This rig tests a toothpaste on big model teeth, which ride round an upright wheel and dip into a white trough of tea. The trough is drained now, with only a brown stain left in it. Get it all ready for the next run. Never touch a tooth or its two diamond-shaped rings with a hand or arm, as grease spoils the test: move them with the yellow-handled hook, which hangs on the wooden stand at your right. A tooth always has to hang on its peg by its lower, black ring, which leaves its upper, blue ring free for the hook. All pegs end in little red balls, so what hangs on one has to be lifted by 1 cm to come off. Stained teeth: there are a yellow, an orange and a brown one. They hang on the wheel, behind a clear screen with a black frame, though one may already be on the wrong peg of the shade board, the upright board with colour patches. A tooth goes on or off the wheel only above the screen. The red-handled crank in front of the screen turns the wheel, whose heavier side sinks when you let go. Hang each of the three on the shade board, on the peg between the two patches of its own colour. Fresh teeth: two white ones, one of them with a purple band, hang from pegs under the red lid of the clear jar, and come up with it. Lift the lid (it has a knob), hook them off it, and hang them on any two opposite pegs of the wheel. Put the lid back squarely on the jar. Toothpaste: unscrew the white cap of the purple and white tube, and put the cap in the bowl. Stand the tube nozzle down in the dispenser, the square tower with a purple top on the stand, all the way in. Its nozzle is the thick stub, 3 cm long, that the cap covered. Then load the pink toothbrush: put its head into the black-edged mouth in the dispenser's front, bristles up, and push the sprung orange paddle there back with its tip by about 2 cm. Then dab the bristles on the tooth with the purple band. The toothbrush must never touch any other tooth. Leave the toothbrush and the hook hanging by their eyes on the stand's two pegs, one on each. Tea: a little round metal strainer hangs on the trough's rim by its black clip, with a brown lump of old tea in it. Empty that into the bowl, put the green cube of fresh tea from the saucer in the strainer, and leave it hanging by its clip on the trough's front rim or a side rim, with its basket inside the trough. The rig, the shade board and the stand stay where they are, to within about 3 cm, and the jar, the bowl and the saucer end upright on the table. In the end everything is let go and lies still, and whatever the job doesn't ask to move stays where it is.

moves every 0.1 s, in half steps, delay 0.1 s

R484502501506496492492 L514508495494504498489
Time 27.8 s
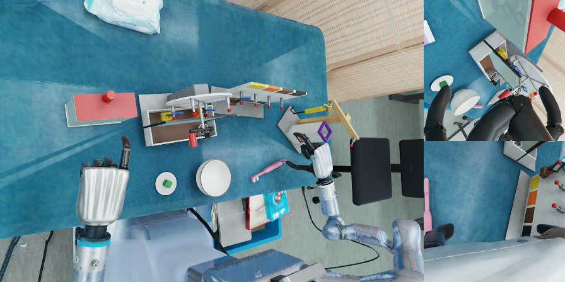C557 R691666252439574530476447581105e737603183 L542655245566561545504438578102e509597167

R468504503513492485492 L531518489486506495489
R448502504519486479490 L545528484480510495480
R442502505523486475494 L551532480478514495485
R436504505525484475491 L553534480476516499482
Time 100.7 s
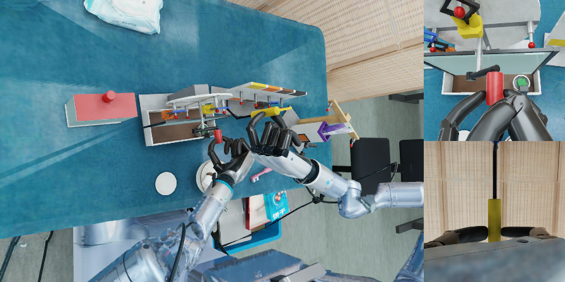C557 R601603267489529595401501488015e692556226 L608657259482582555598511515019e530586212

R523470469507500488490
R537448488513500479490
R528454499513500485490
R534472498513498483490 L504504502
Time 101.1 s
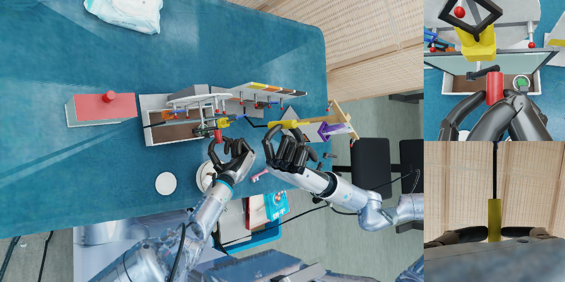C557 R606596262491524597401510488015e696546220 L608657259482582555598511515019e530586212

R548474496515498477490 L508510502
R560488499515500479490 L510514502
R564512497513502483490 L510516502
R564536499507502488490 L508520502
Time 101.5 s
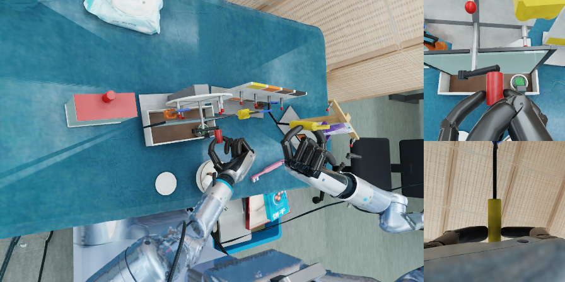C557 R615592261492515599404525488015e702538212 L610659259483582555598511515019e531589212

R560540501504502494490 L506522502
R556546503504504496490 L502524500
R552552504502506500490 L500526498
R548556506498506504490 L496526498
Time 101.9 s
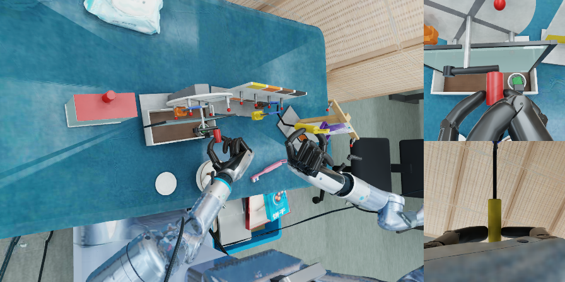C557 R627601261495512599405530491015e708542213 L611663259483582555598510515019e532592212

R546556508496504504490 L492526498
R542558510496506506490 L490526498
R537560514496508510490 L486524497
R531560517493508514490 L484522497
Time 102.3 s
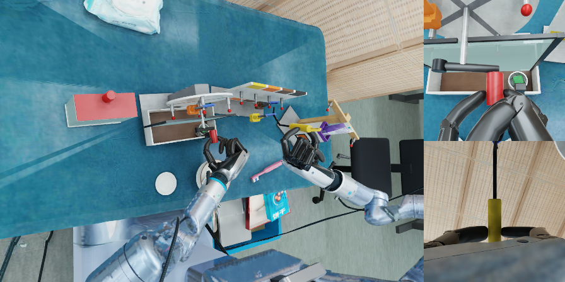C557 R636612263498514599404526494015e713554217 L611667259484582555598510515019e533595211

R525554519491508514490 L484522497
R516534511494504510490 L486518497
R505522516493504512490 L488512497
R501520524491508516490 L490510498
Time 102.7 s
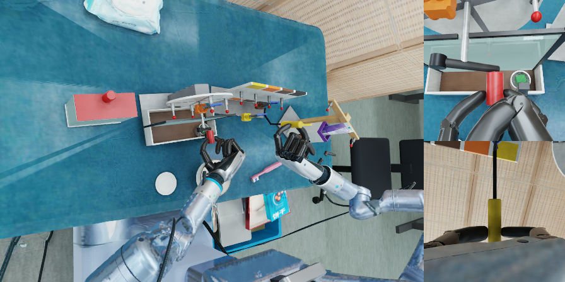C557 R640622267501519598402517497015e715565220 L610669259484581556598510515019e532597211

R501520524491508516490 L490510498
R501516518493506512490 L490510498
R502508510498504506490 L490510498
R500506510496502506490 L490510498
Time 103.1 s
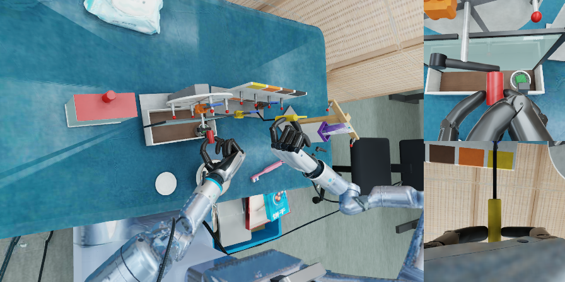C557 R639625271503524597400509501015e714572221 L610669259484581556598510515019e532597211

R499506512496504508490 L494508498
R499506512498504508490 L494506498
R499508512496504508490 L494506500
R499506514496504508490 L494506500
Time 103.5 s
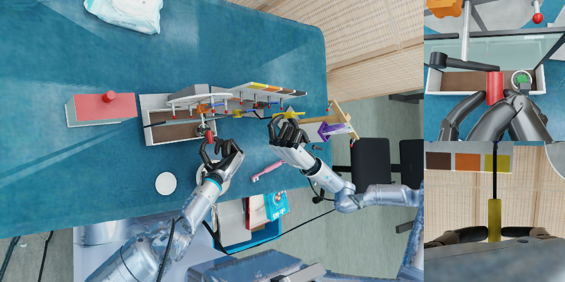C557 R639627273503527596400504502015e713574222 L609669259483581556598510515019e532597211

R499504512496504508490 L494506498
R502502506 L494506498
L494506500
L494506500
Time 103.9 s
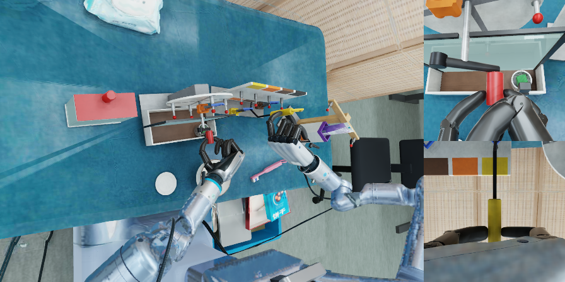C557 R639627274504529595400500504015e713576222 L609669259483581556598510515019e532597211

L494506498
L494506498
L494506500
L494506500
L494506498
L494506498
L494506500
L494506500
L494506498
L494506498
L494506500
L494506500
L494506498
L494506498
L494506500
L494506500
L494506498
L494506498
L494506500
L494506500
L494506498
L494506498
R499500514 L494506500
R501500528 L494506500
R499500532502502498490 L494506498
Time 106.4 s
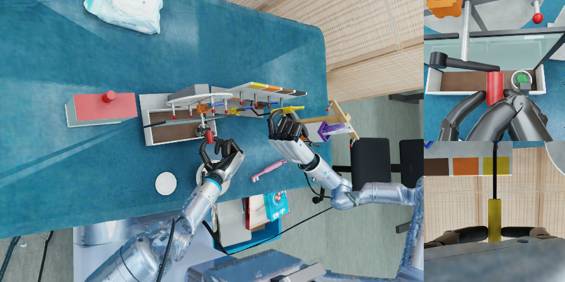C557 R639628276504530595400499505015e713576222 L609669259483581556598510515019e532597211

R497500532 L494506498
R495508524 L494506500
R497514516 L494506500
R496524504 L494506498
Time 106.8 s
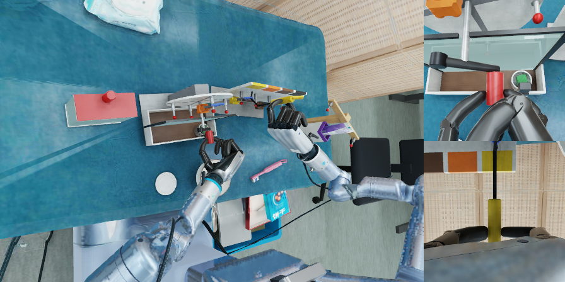C557 R639628282506529595400500506015e711577223 L609669259483581556598510515019e532597211

R496528498 L494506498
R499524482 L494506500
R499516468 L494506500
R494506456496500500490 L494506498
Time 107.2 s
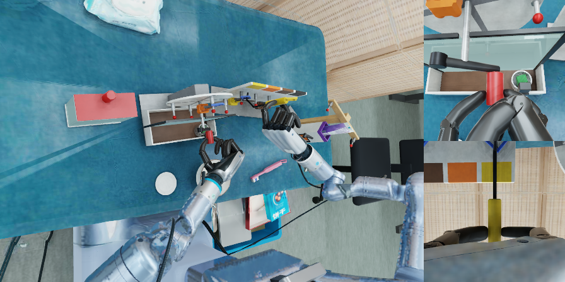C557 R639633281506529596400500506015e711581223 L609669259483581556598510515019e532597211

R490496452 L494506498
R480472463490496502490 L494506500
R467454474486494505490 L494506500
R465448482490494504490 L494506498
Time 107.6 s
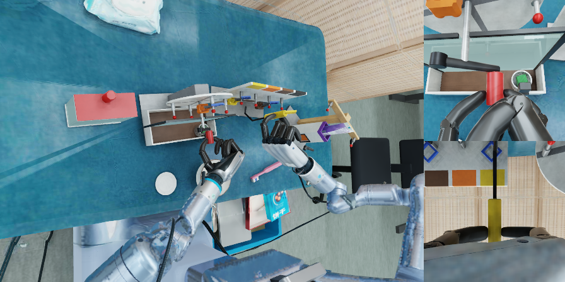C557 R636630273504534594400499505015e712578222 L609669259483581556598510515019e532597211

R461454480488494503490 L494506498
R455452480486494503490 L494506500
R455454480488492503490 L494506500
R451460484492492504490 L494506498
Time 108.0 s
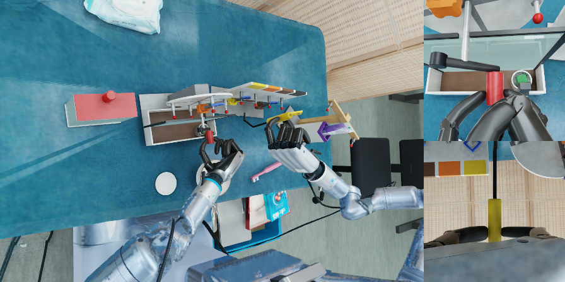C557 R628620269499543590400496501015e710567223 L609669259483581556598510515019e532597211

R443462483494490502490 L494506498
R457472486496492502490 L494506500
R456482490502494500490 L494506500
R448488492506494498490 L494506498
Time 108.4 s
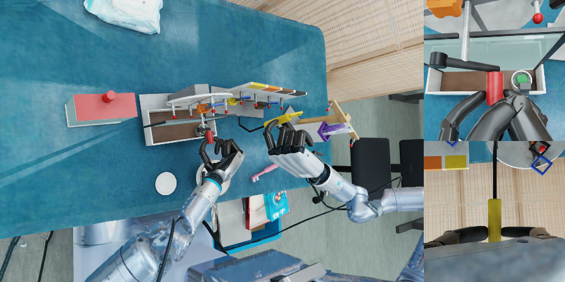C557 R619613267494546588400494497015e706561223 L609669259483581556598510515019e532597211

R458490490506492498490 L494506498
R466494490508494496490 L494506500
R464494490512496495490 L494506500
R462494488512496497490 L494506498
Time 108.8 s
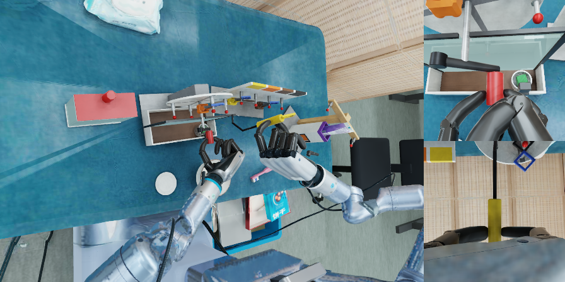C557 R611611265492541591400496493015e701562225 L609669259483581556598510515019e532597211

R472494493510498498490 L494506498
R482496495 L494506500
R486496495504498498490 L494506500
R486496495506498498490 L494506498
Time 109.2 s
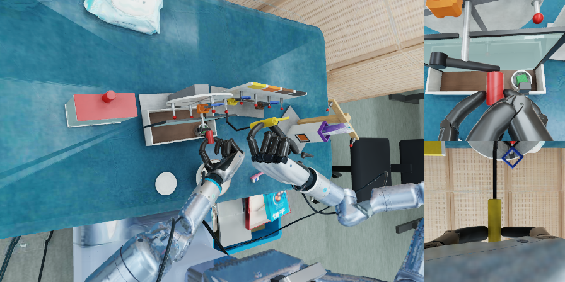C557 R606610264492536593400498492015e697564227 L609669259483581556598510515019e532597211

R482496495508498498490 L494506498
R482496495508498498490 L494506500
R484494495506498498490 L494506500
R486494495506498498490 L494506498
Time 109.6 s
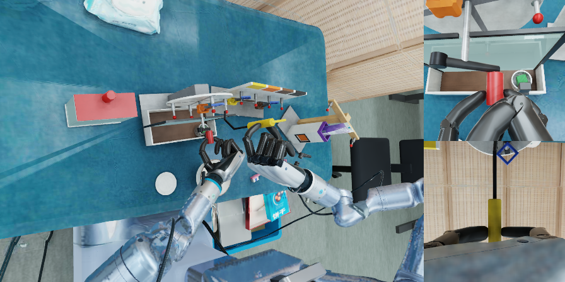C557 R603610264491531595400500491015e694565228 L609669259483581556598510515019e532597211

R490496496 L494506498
R494500496 L494506500
L494506500
L494506498
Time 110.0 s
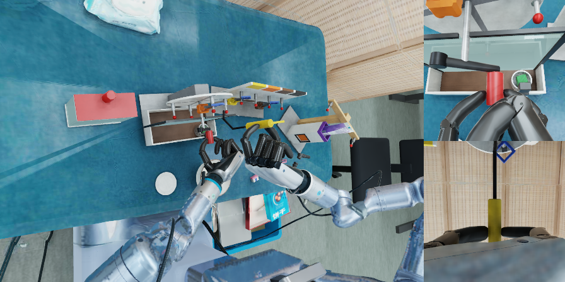C557 R602609263491530595400500490015e693565228 L609669259483581556598510515019e532597211

L494506498
L494506500
L494506500
L494506498
L494506498
L494506500
L494506500
L494506498
L494506498
L494506500
L494506500
L494506498
L494506498
L494506500
L494506500
L494506498
L494506498
L494506500
L494506500
L494506498
L494506498
R488500507 L494506500
R475502515 L494506500
R479498529 L494506498
R486494537 L494506498
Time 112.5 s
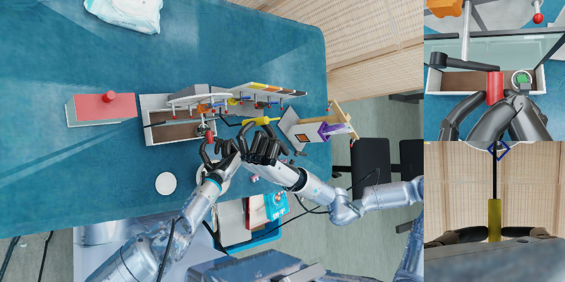C557 R599610265491530595400500490015e691565228 L609669259483581556598510515019e532597211

R495482532 L494506500
R495474520 L494506500
R498470508 L494506498
R500468502 L494506498
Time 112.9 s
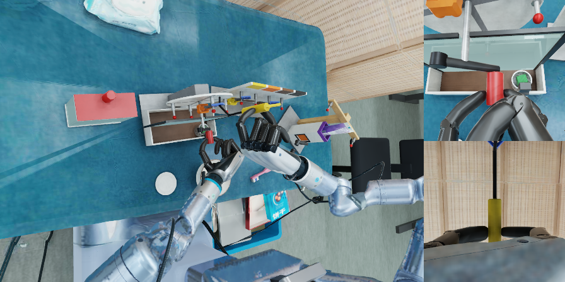C557 R598606271491529595400501490015e690562228 L609669259483581556598510515019e532597211

R503480478 L494506500
R506490456 L494506500
R516492455500496498490 L494506498498498502514
R526488467502498496490 L494506498
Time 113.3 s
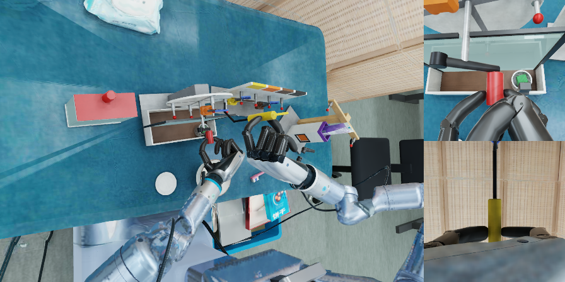C557 R599603265490529595401501489015e692558226 L609669259483581556598510515019e532597211

R547482486508500492490 L496504500498500502510
R560480497508498490490 L498504498
R570476505511498486490 L498504498498500500517
R570476503513498487490 L498506498498500500517
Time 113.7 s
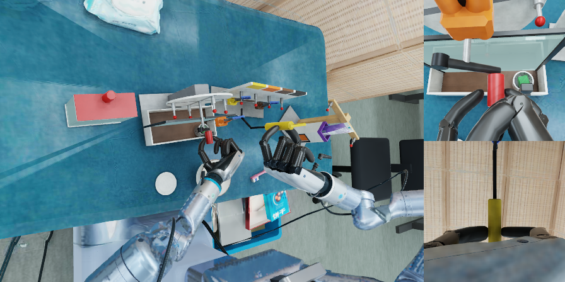C557 R608599262490524596401508487015e699552222 L609669259483581556598511515027e532596211

R568476501513498487490 L501496482498500502509
R568480501513498487490 L503486468
R566490497513498487490 L491470468498498496500
R566502493513498485490 L475460475500498492500
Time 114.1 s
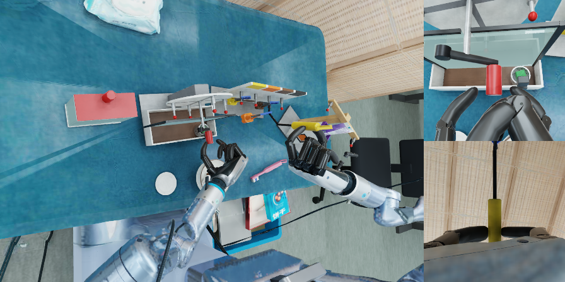C557 R621595262489517598403518486015e709543213 L610666255483581556598510515037e531595210

R557514489511498486490 L456456492504500492500
R549522488508500490490 L448458506504500490500
R539520488506500494490 L447464512506500492500
R537530488504502496490 L445466514504500492505
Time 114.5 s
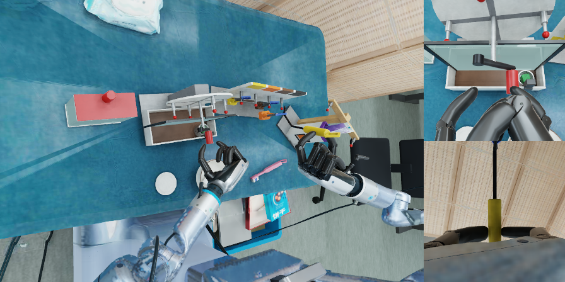C557 R632598259489510599405527487015e714542208 L602656254490581558599502515037e524588206

R537540486504502496490 L439466515502500492505
R525534489 L455476512
R520538493500504502490 L455482510498500498500
R520552491 L444480509494498492500
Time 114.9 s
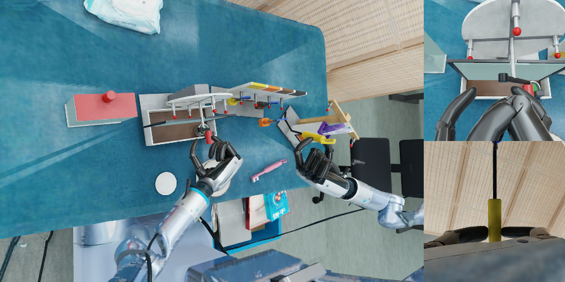C557 R638604257490507599405530488015e718547209 L593650257495580559599496514040e519580202

R524570495494506506490 L431476519496496494500
R522566503494508510490 L433482517492498496500
R523562513489510514490 L431486519490498498505
R523556521487512515490 L431488521488498497505
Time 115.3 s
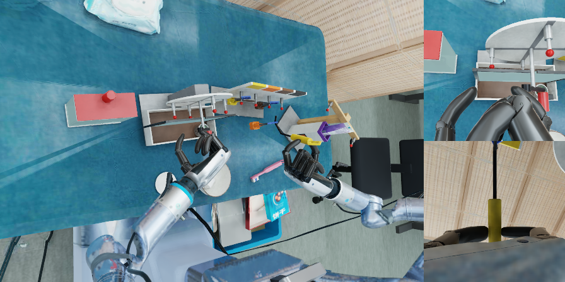C557 R642617257494510599403525492015e721561214 L581645260500584554598490516040e517571199

R527542533487512517490 L433492523486496497505
R528530543485512519490 L433496525486496499500
R534516554487514519490 L433502527484496501500
R535512558487514519490 L433504529482494501500
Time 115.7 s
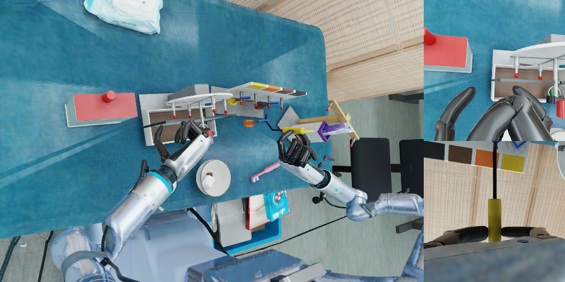C557 R647626264501521598401512498015e722572215 L568644264502590543597488520043e518565199

R532506551489512518490 L435506531480494501500
R526504543489510514490 L437508531478494503500
R515502525496506508490 L438510533478494503500
R506498508 L440512533480494503500
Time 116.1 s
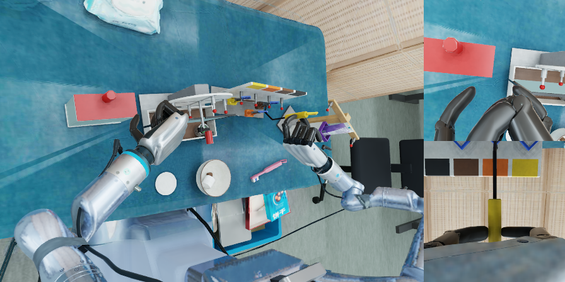C557 R653628274505529596400501505015e722574215 L555646270502596527596491526043e520562200

L463510522488496503500
L471508519490498504500
L471510519486496501500
L469510521490496504500
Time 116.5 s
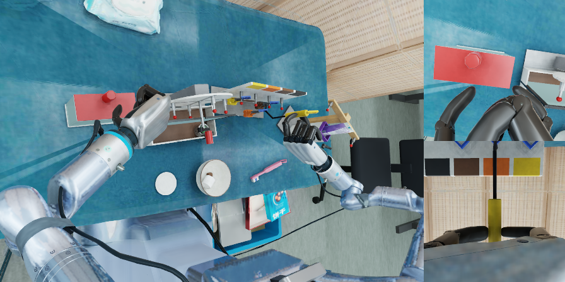C557 R653628274506529596400501506015e722575216 L547648274500599516596495529043e522563203

L477508515492498502500
L486506509
L488504509496498502500
L486506507494498500500
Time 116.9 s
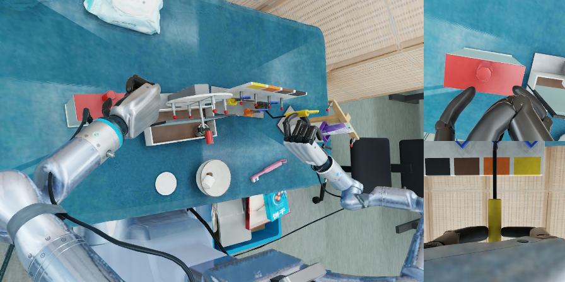C557 R653628274506529596400501506015e722575215 L543649277499599511595497531043e523566205

L486504509494498502500
L486506507494498502500
L486504509496498502500
L486504509496498502500
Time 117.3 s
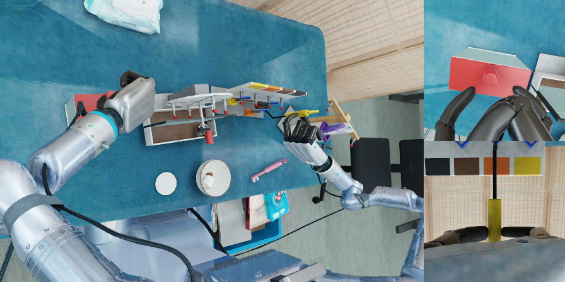C557 R653628274506529596400500506015e722575215 L541650279499600506595499532043e524567206

L492504506
L498502504
hold
hold
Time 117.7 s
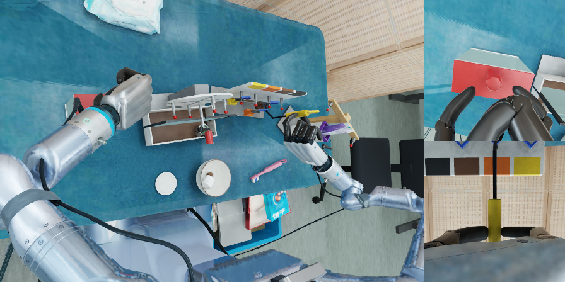C557 R653628274506529596400500506015e722575216 L539650279498600505595500532043e524569207

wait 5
R499500514 L498516500
R501500528 L498534500498498498500
R498500536 L498542500
R498502536 L498540500
R497510526 L498522500500498500490
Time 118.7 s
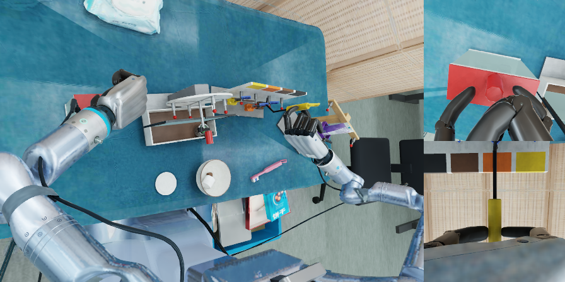C557 R654627280506529596400500506015e721575216 L539657280499600504594500533043e524574208

R497518514 L498508500500498500490
R496528504 L498498502500498500485
R498530498 L500498500500500500488
R499524480 L500498500500500500485
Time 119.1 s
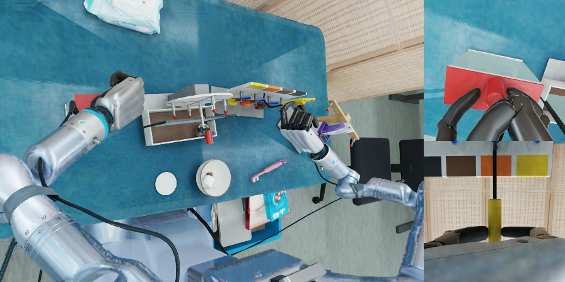C557 R653631282506528596400500506015e720578217 L539659280499600503594500534028e524576208

R500516466 L500498500502500500489
R492508456496498502490 L500498502502500500484
R486502455 L500498500500500498484
R468490462496492504490 L498484500500500500484
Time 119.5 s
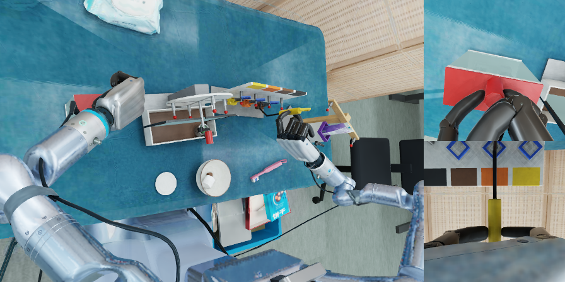C557 R652633275505529596400500505015e721580216 L539659280499600504594500534020e524575208

R453484470496488506490 L498470500
R449480476498488504490 L500444502
R451480478498488504490 L500430500
R463484482498492502490 L498438502
